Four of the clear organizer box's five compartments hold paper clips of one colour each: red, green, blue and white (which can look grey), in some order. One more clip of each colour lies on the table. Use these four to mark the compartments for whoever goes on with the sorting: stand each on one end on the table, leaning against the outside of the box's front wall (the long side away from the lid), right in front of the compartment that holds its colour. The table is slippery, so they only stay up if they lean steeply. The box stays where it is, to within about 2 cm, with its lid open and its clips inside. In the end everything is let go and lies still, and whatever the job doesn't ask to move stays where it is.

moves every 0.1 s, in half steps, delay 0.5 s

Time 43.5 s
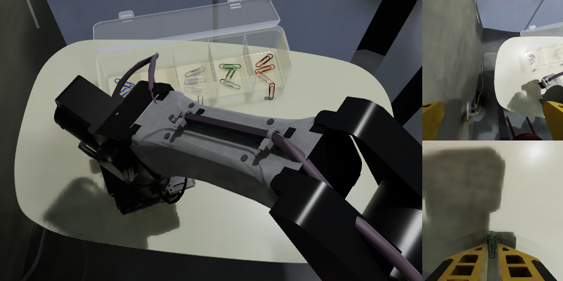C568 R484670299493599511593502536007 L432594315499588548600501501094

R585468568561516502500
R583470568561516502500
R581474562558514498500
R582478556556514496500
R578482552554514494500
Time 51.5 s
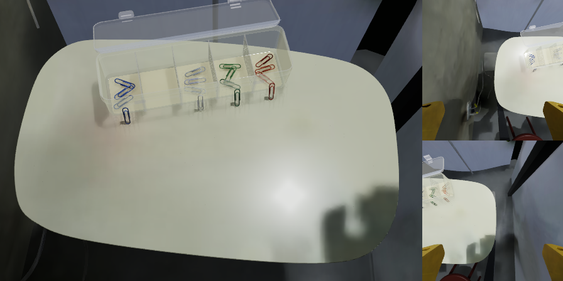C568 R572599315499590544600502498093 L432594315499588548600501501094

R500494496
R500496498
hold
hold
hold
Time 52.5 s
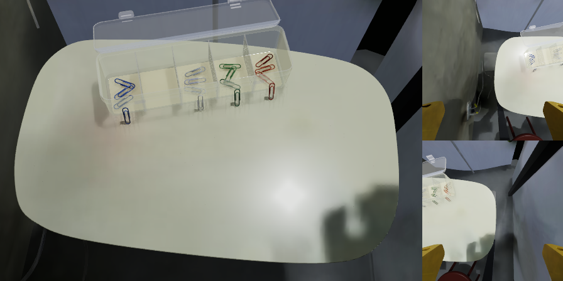C568 R572598315498590544600502500093 L432594315499588548600501501094

hold
hold
hold
hold
hold
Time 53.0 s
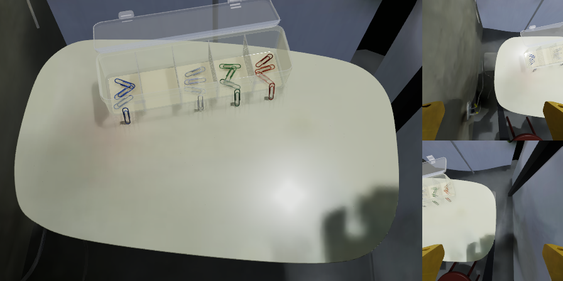C568 R572598315498589545600502500093 L432594315499588548600501501094

done
